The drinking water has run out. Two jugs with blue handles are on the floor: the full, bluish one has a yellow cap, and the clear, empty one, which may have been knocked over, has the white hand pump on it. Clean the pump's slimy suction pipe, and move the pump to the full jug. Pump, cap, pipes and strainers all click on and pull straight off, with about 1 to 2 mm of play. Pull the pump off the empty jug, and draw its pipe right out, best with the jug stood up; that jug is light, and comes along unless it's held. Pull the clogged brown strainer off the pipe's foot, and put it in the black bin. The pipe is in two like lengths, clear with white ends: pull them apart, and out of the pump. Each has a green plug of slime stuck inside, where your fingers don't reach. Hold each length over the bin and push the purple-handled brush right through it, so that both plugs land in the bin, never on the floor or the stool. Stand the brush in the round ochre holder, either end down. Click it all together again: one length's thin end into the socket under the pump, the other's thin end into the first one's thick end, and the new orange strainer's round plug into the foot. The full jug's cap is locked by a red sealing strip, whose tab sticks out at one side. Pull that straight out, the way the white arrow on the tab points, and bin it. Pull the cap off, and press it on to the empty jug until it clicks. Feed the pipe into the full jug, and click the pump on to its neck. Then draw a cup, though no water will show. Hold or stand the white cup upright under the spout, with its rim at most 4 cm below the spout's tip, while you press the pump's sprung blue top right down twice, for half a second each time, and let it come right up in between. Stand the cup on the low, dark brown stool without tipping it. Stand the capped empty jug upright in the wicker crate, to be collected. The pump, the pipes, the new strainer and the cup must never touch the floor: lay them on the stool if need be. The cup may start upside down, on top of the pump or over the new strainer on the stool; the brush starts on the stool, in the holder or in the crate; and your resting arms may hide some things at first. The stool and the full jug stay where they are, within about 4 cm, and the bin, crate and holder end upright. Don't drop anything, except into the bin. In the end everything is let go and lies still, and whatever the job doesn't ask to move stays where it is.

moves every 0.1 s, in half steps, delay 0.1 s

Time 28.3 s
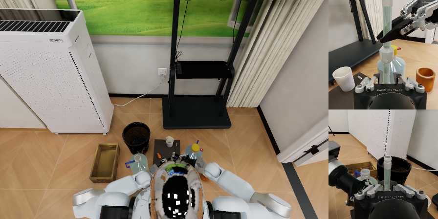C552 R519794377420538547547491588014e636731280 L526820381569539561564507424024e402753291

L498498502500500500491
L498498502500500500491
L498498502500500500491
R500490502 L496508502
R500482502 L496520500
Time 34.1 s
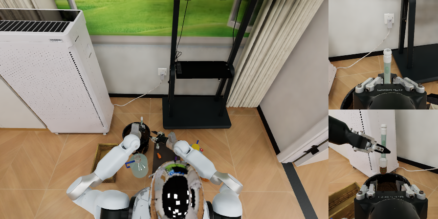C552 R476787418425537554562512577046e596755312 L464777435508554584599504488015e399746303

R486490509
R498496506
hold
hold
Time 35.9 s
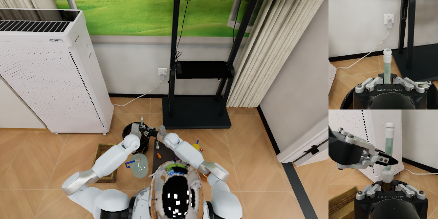C552 R460790429424539552560512579023e580752326 L465777435508554584599504488015e394739306

R502518492e508496502 L500484504
R502534492e504496504 L500472504
R502544492 L500460506
R488544505504498492490 L498462506e487468519
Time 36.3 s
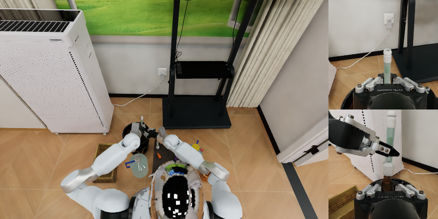C552 R460793428424539552560512579023e580751326 L465774435508555583599504487015e393736308

R475544513507496488490 L498470506e485464519
R473530517509496487490 L498484502
R481516521507496488490 L500494500
R491506515504498494490
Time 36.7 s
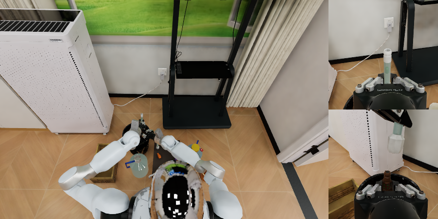C552 R456801430426542552559503581023e575751329 L465769436508554584599504488015e392732311

R496500506 Le494486506
Le494486506
hold
hold
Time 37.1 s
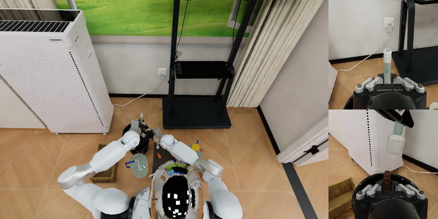C552 R455801432426543552558501581023e573750330 L465769436508554584599504488015e391730311

hold
R502500500502500500526 L500508498502504504490
R502500500500500500526 L500514496507510510490
R502500498500500500520 L501532490511522519490
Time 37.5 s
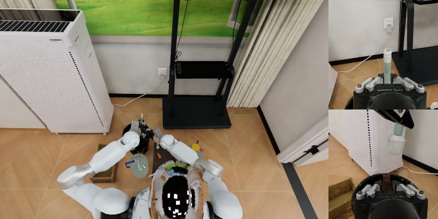C552 R455801432426543552558501581034e573750330 L465769436509553584599507486015e390729310

R502500500500500500506 L501548484513532527490
R518508491498506498500 L497564478516538531490e471464478
R533516480494512496500e531506484 L495566478518540533490
R560534457490524497500e552522457 L493570478516540535490
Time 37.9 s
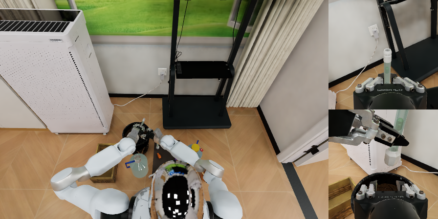C552 R458802431428544554561501579047e576751328 L466777434521544587589529464015e385724306

R581544440488530493500 L495566482518538535490
R588556421482534493500 L491564484518538535490
R592548423484536495500 L493566482518540535490
R592546423484536497500 L489564485518540535490
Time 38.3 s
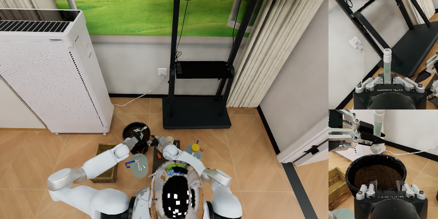C552 R475811420446553565578504562047e586757316 L467788430537538585564556447015e383721305

R596552423482538495500 L489566483518538535490
R596552425482538495500 L487562485520538535490
R594552425482536495500 L493564484518540535490
R598554425482538495500 L491560488518538533490e513516511
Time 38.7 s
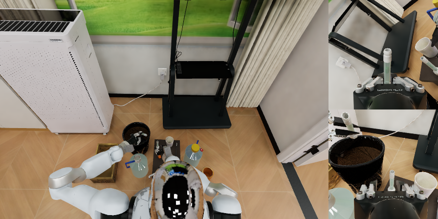C552 R498823404470565570594506534047e591764297 L466801426555537575524579443015e384721306

R598552427484538495500 L491556490518536531490e513518511
R596552427484538493500e511510437 L490546493513528525490
R598552429484538493500e509506445 L490538495511520519490
R583544440486532495500 L494522498509514514490
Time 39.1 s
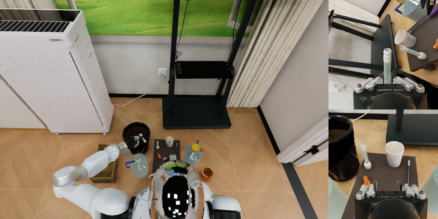C552 R516832392491573568599504510047e592767285 L466809424563540567498586450015e385723308

R571540446488528497500 L498518498505510510490
R548524465492520496500 L498506500502506504490
R531516476494512498500
R512506491
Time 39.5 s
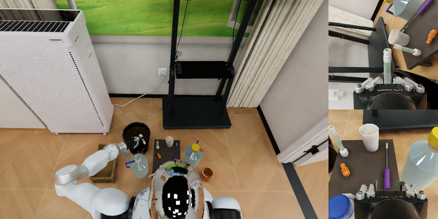C552 R529839383505578562600500492047e592768277 L466812424565541564490588453015e386723310

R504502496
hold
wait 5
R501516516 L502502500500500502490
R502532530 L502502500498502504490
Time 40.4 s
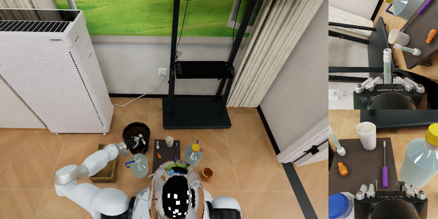C552 R530840382505578562600501491047e592768277 L465812424565542564490588453015e386723310

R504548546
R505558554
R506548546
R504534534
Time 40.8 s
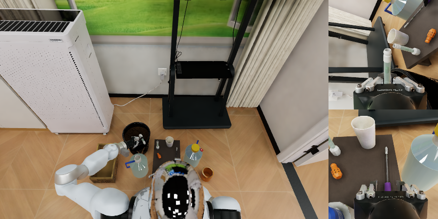C552 R531851390505579561600501490047e588768282 L466812424565543563489587453015e386723310

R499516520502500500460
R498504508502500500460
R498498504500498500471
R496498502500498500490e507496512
